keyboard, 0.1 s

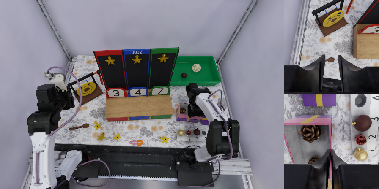R 300 905 390, 37 93 -2, -12 2 -99, 3. L -344 696 387, -9 58 81, 99 1 10, 28. Camera 999, 0 86 51, 100 -1 0

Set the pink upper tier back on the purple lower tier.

R> x3
